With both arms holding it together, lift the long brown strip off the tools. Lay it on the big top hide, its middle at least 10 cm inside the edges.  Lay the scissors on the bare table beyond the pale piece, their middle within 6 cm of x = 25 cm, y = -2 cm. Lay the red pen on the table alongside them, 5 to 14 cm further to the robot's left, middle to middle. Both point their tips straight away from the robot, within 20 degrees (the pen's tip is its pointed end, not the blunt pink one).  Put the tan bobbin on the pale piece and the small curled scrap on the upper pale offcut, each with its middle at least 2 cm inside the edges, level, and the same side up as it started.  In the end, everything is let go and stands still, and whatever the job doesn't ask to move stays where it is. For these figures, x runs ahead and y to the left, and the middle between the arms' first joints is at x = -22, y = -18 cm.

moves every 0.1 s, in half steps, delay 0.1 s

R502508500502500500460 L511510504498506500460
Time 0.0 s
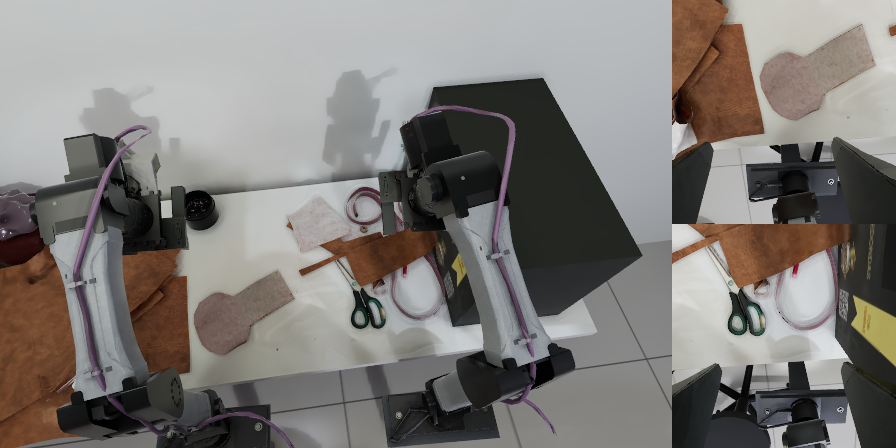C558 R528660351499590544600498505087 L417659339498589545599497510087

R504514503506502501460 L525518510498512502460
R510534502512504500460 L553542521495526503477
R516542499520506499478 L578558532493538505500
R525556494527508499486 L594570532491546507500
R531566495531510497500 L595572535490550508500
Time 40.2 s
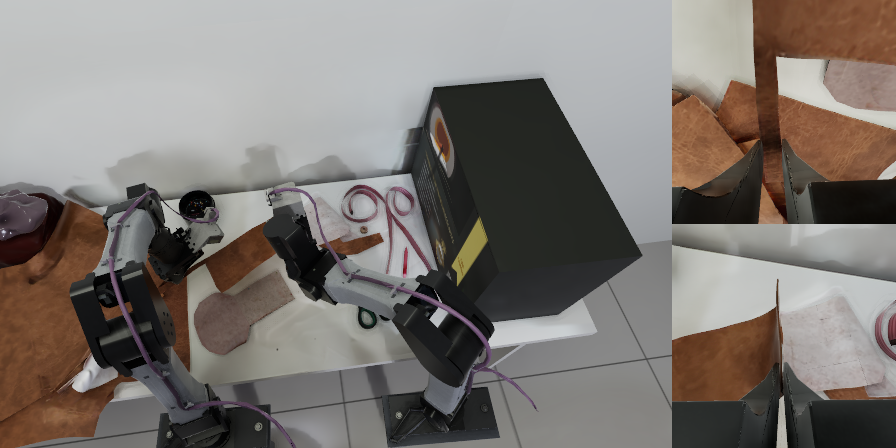C558 R459697377474538589595496530002 L397717349517598508563495422013

R357530506493490507499 L362480478503490505490
R353532505493490505499 L359482480503492505490
R352536501493488505499 L358484477503492505490
R350538500493488505499 L356484477505492505490
R356544497491490505499 L362488476503492505490
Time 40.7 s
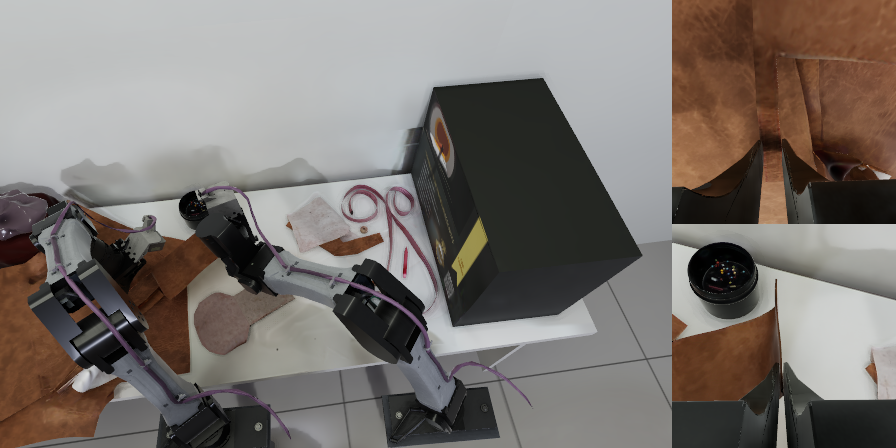C558 R426698377465538585592496540002 L368718342516598509571495430013

R361548496491490505499 L366494477503494505490
R385550494491492505499 L387494483505496505490
R403550495493494507499 L403492487505498507490
R434544497493498505499 L432486494505500507490
R456540498491498505499 L449482499503502507490
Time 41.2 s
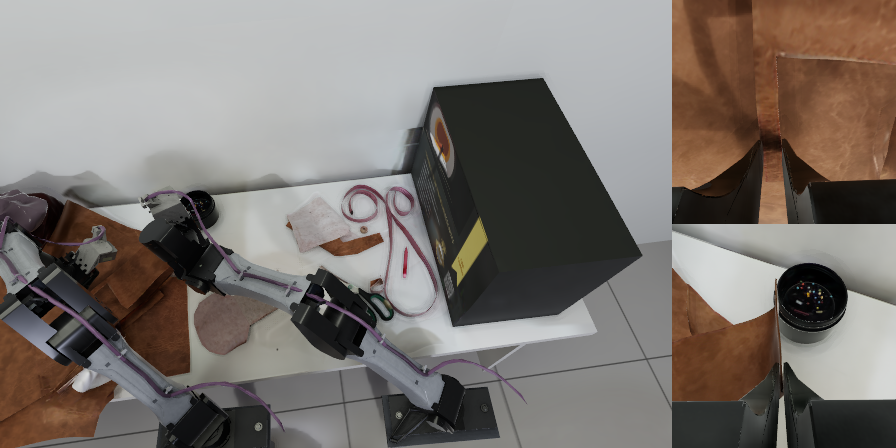C558 R404701376459538583589496545002 L348721337515598510576495435013

R478538500491500505499 L471478501503502505490
R488536500491500505499 L481478503503502505490
R492538499491500505499 L486478502
R494538499491500505499 L488480500
R494540499491500505499 L488480500
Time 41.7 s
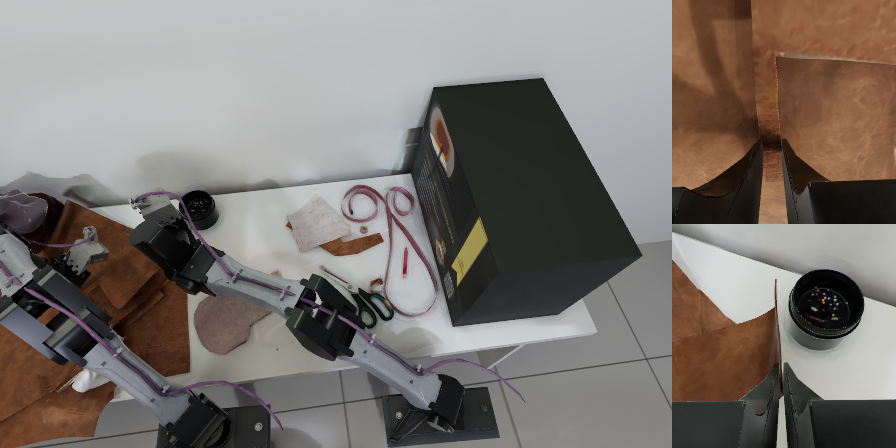C558 R400701376459538583589496545002 L344721337515598511575496434013

R494540499491498505499 L490480500
R494538499491498503499 L490482500
R498538500492498501499 L496488499
R500534500494498497499 L500492502
R502528502495498495499 L503494505
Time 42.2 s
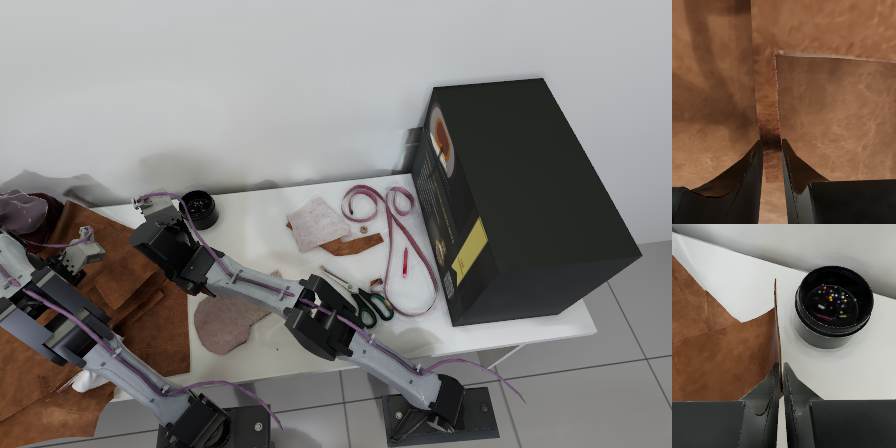C558 R399703375458538582589501545002 L342719336513599510575497434013

R504524503497498495499 L505494507
R504518503499498494499 L507494509
R506514501499498494499 L507494509
R504512501499498494499 L507494509
R504512501499498494499 L505494509
R504510499501498494499 L505496509
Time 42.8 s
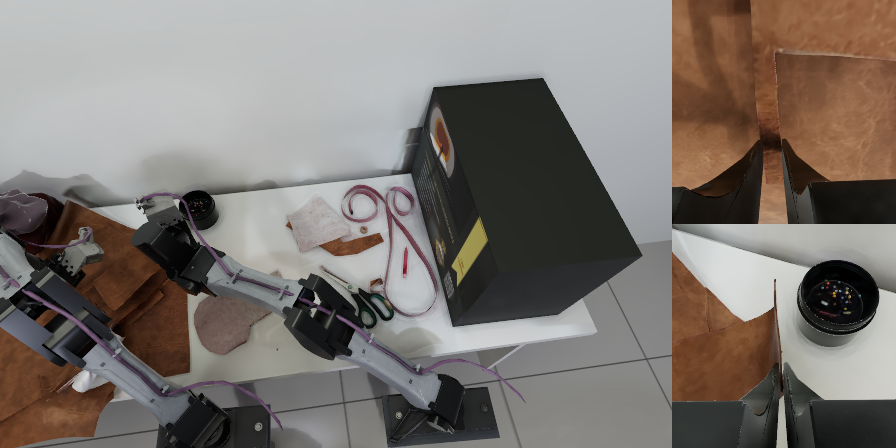C558 R399704376458539582589502545003 L342719336513599510575497434013

R502508498 L503496507
R503508496 L501496504
R501504496 L500496502
R501504496 L500496502
R501502496 L500496502
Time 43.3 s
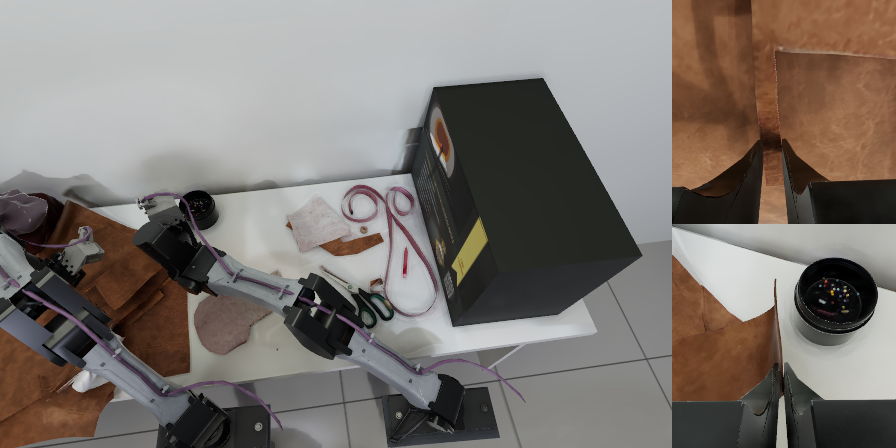C558 R399705376458540582589501545003 L342719336514598511575497434013

R501502496 L500496502
R501502496 L500496502
R499500496
R499500496501498496537
R499500496501498496537
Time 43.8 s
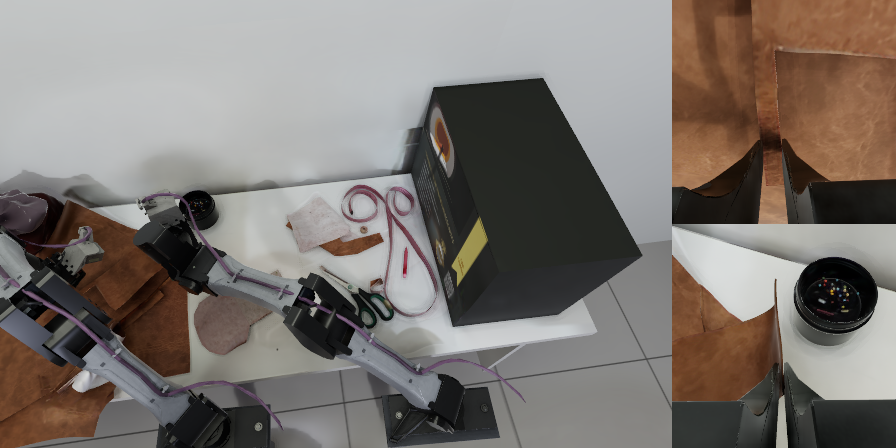C558 R400706376459540582589500545008 L343719336514598511575497434013

R495492495499500504525 L496498501
R489468496500500514500 L492498497
R487458496499500516500 L492498497
R487460496500500514500 L492498497
R487460496500500514500 L495498495
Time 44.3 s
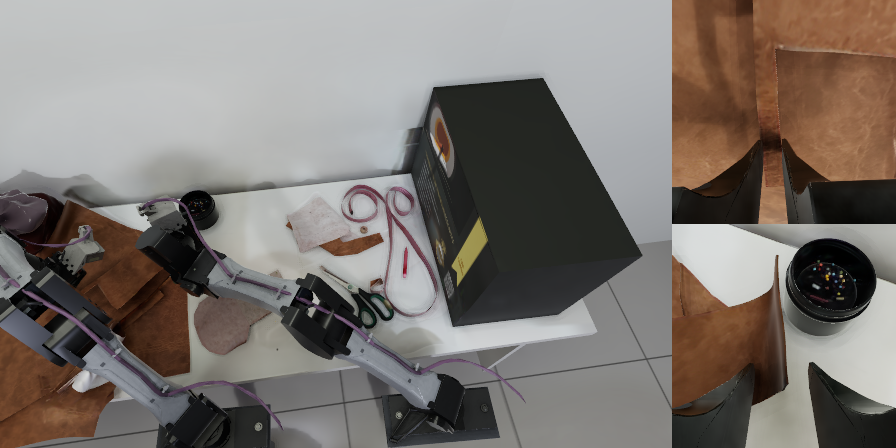C558 R401711376461543582589494546039 L343719337516598512575496434013

R495448485500500514500 L495498495
R500436474500500512500 L495498495
R525412451500500510500 L491500492497496504490
R544390433502502511500 L486500489497492504490
R576406434501508508500 L469502480498482502490
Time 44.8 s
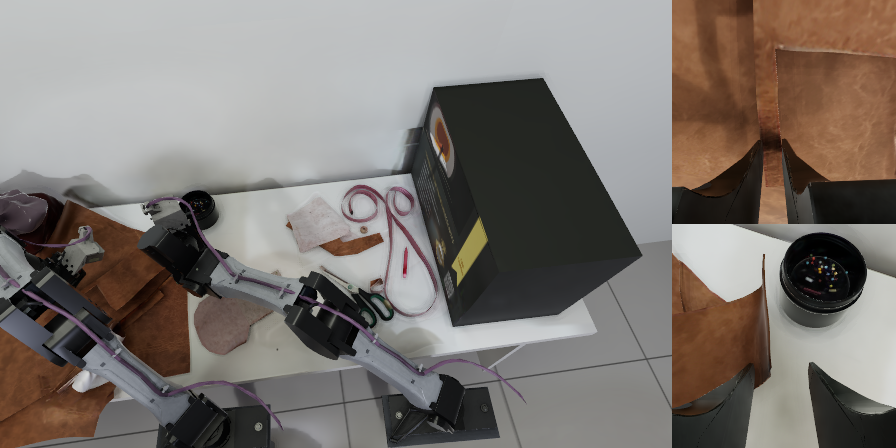C558 R406706372462544581590496544039 L343719336514598511575497434013

R603432445497514508500 L453502469498472502490
R632476466493520505500 L436510457498460500490
R646504479489524502500 L439532445493454493490
R651514484490526500500 L443550443490452488490
R656510492489528502500 L444554446490452488490
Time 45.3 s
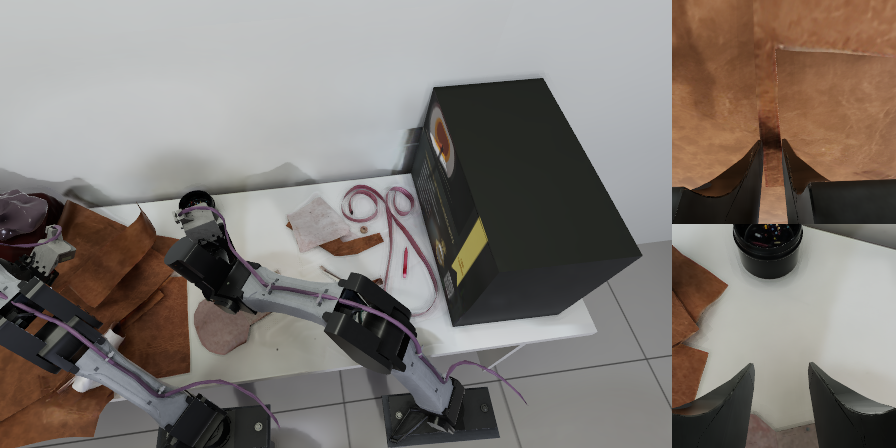C558 R431702361469549581593498536039 L330714330505599516587503452013

R655502494491528505500 L451554453492456490490
R654502492491528507500 L460556459493462491490
R654504490491526505500 L481562470493472491490
R654510488491526503500 L495566481494482489490
R653516486489526502500 L506560489494490489490
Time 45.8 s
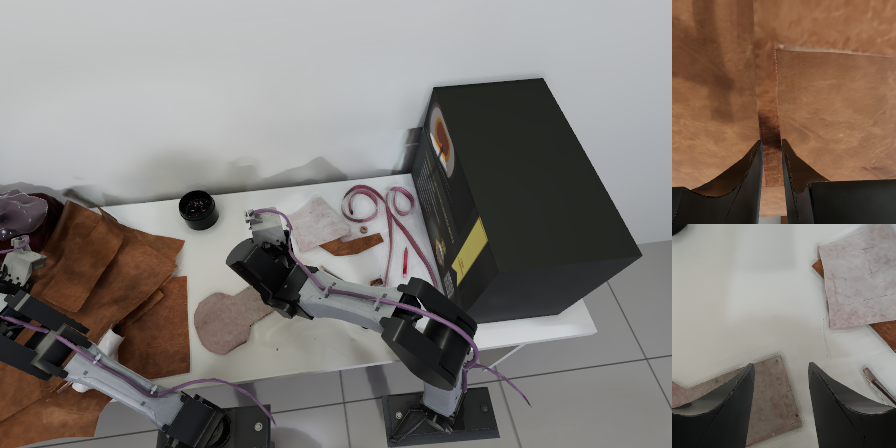C558 R464705360484555582598500520039 L321717324501599516595504470013

R653522484488524500500 L512558490492494486490
R651524484486524500500 L515558486493494484524
R648526479486522500500 L515558486493494484524
R646530479486520502500 L516558489493496484519
R644534478486518502500 L514558488493496484500
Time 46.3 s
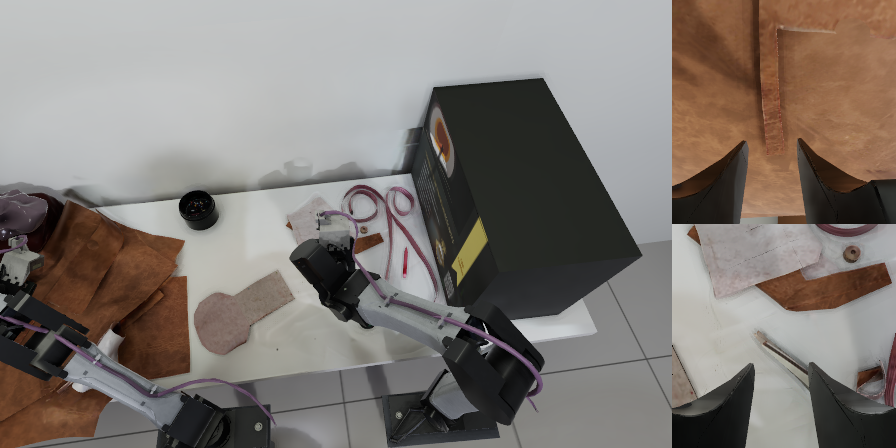C558 R497709358500561579600500500039 L321718324501599516596504471036

R625554481486512500500 L518538487494496487500
R603572481488504498500 L518504487495496491500
R564574485490496496500 L516464491
R537562486491492494500 L514438492
R512534490493490495500 L502430498503500507500
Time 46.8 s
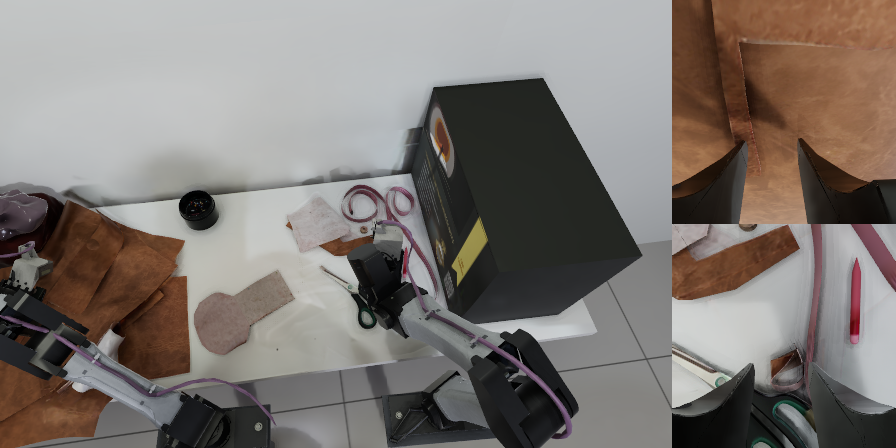C558 R517720357506564576599502490039 L326722321511599510596492473036

R506522491493492495500 L493426503506500511500
R504520490493492495500 L489440504506500511500
R505518493495494495500 L489448506506500511500
R505518493495494495500 L487456506506500511500
R505516493494496497500 L489460504506500511500
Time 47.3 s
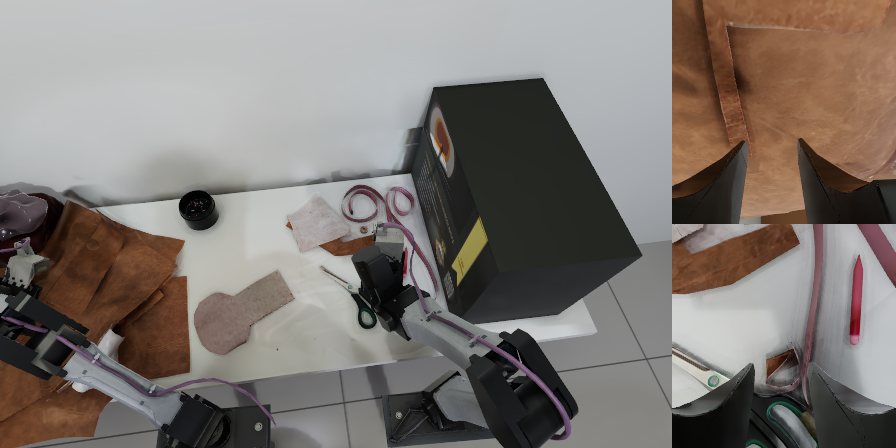C558 R517721356505565576600501492039 L326718321510599511596493473036

R503514494494496497500 L491464505506500511500
R503508496 L491464505505500509500
R500506498 L495466503505500509500
R500502498 L493472503505500507500
L498480502
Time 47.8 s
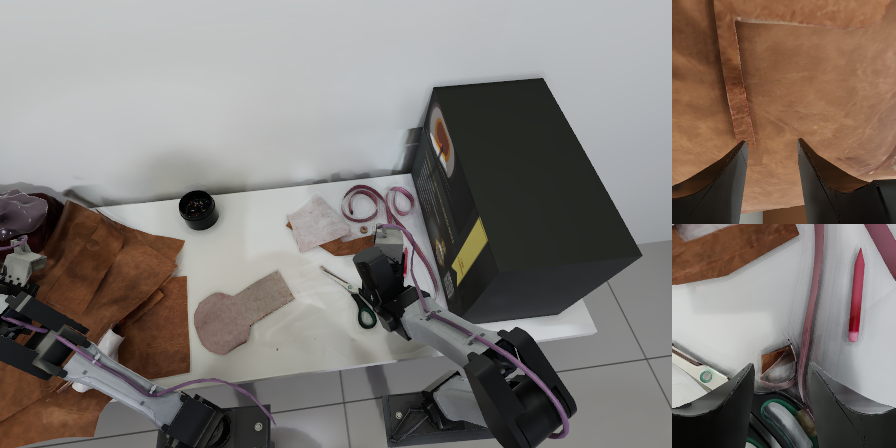C558 R518722356505566575600499494039 L326714321507599512596496473036

L500494500
hold
hold
R499502518502502500495
R498502536502504500495
R496506572504506499500
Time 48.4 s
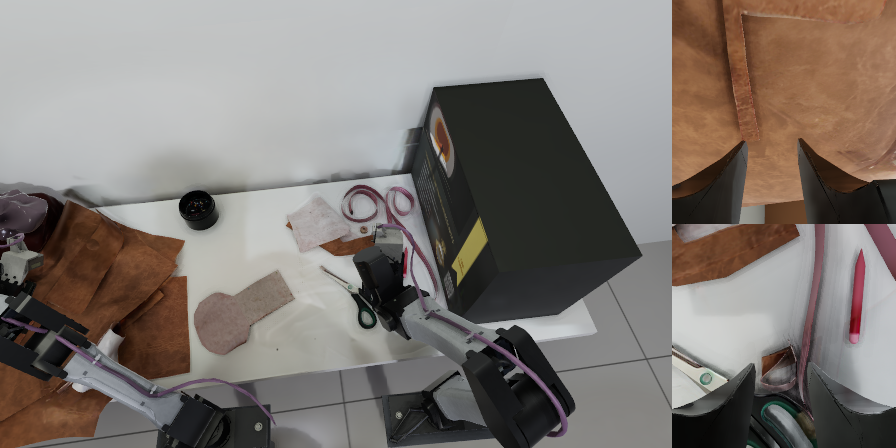C558 R519724357506567574600499493035 L325713321506599513596497473036

R487496607508508501500
R487502611510506502500
R492518594508504501500
R505522556
R515518533
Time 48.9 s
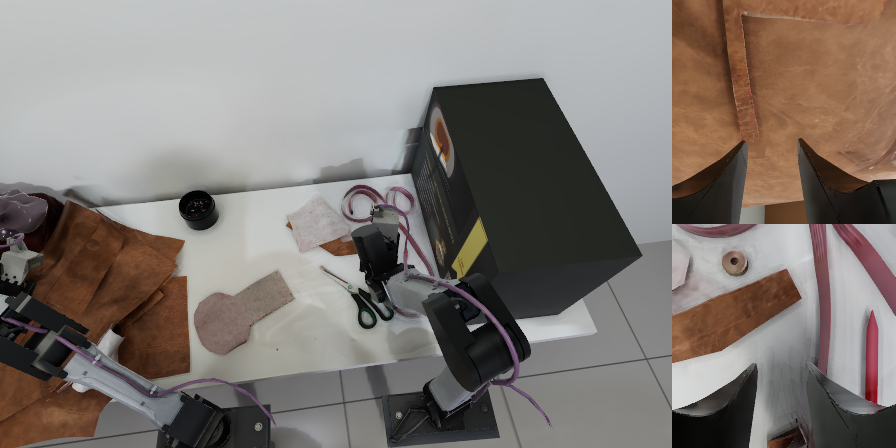C558 R519730373510565575599499488035 L325713322507599513596497473036

R515498521
R516498511
R516500501
R516500499
R510496500
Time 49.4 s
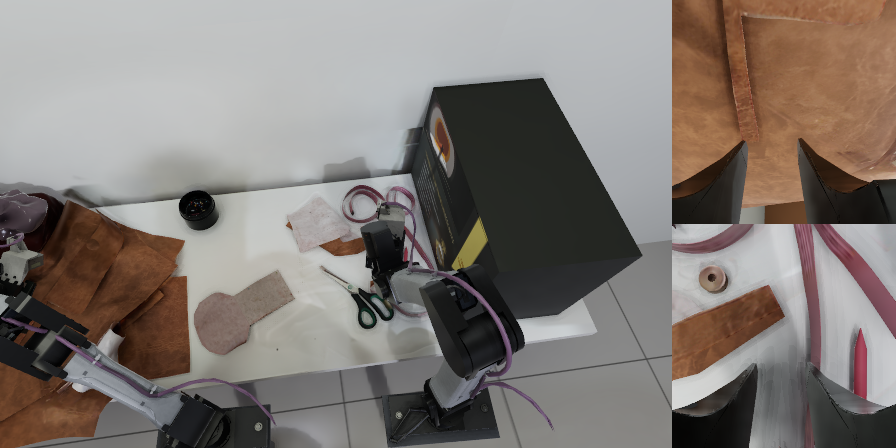C558 R522731376510565576599499488035 L325713322507599513596497473036

R503490505
R499488506
R499488506
R499488506
R499488504
